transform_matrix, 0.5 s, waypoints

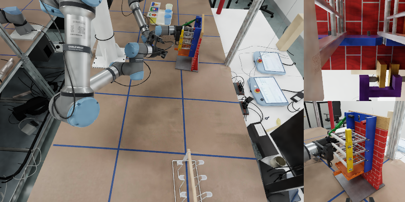R 440 -236 276, 58 65 -50, 74 -67 0, 32. L 694 172 189, 100 9 0, 0 0 -100, 14. Camera 403 -1124 972, -2 58 -82, 100 6 1
right matrix: 0.335 0.744 0.578 0.440 0.369 -0.669 0.645 -0.236 0.867 -0.003 -0.499 0.276; gripper: 0.032
left matrix: 0.094 0.000 0.996 0.694 -0.996 -0.004 0.094 0.172 0.004 -1.000 0.000 0.189; gripper: 0.014

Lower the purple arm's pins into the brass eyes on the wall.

right matrix: 0.335 0.744 0.578 0.440 0.369 -0.668 0.646 -0.235 0.867 -0.003 -0.499 0.276
left matrix: 0.094 0.000 0.996 0.693 -0.996 -0.003 0.094 0.171 0.003 -1.000 -0.001 0.182; gripper: 0.000
